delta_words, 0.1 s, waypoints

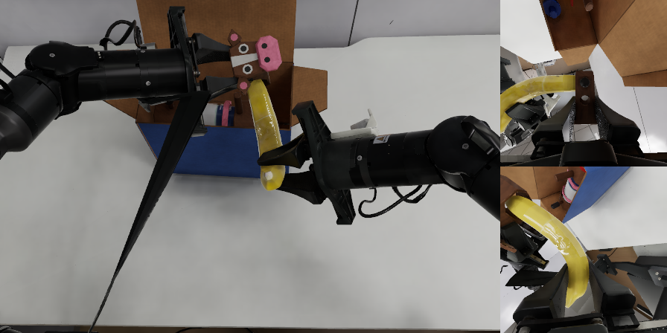R 3 556 235, -84 52 16, 34 74 -58, 30. L -42 520 364, 90 34 26, -18 -27 95, 30. Camera 851, -5 92 40, 100 5 0

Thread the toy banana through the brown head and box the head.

R left 1 up 2 away 12 tipaway 1 close 30 L right 0 tipaway 0 close 30
